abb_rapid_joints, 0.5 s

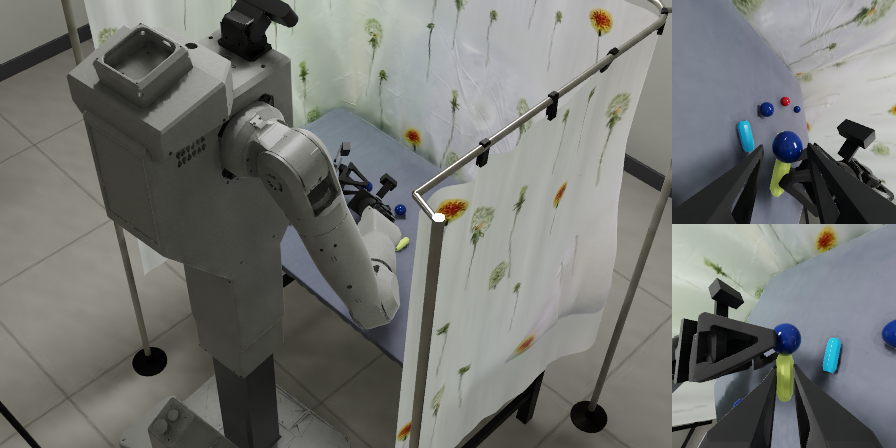R joints -9 -22 44 77 -61 -16 9, 528 38 81, 52 72 -45, 37 -67 -65, 18. L joints 10 24 -33 -66 72 33 32, 559 56 92, 40 -87 -28, -18 -38 91, 51. Torso joints -127. Base. Head 0 57. Camera -997 -1182 1989, 53 45 -72, 65 -76 0
T_ROB_R: MoveAbsJ [-8.8,-22.4,44.3,77.1,-61.0,-15.8,8.8], vmax, fine, tool0;
T_ROB_R: g_MoveTo 18.5;
T_ROB_L: MoveAbsJ [10.3,23.5,-32.8,-65.5,71.8,33.2,31.7], vmax, fine, tool0;
T_ROB_L: g_MoveTo 50.7;
Set_torso [-127.0];
Set_base [0.0,0.0,0.0];
Set_head [0.0,56.9];

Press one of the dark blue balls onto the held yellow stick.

T_ROB_R: MoveAbsJ [-6.6,-23.2,43.2,80.6,-61.0,-15.5,4.5], vmax, fine, tool0;
T_ROB_R: g_MoveTo 3.0;
T_ROB_L: MoveAbsJ [7.8,27.3,-31.4,-69.2,72.9,34.2,31.8], vmax, fine, tool0;
T_ROB_L: g_MoveTo 51.6;
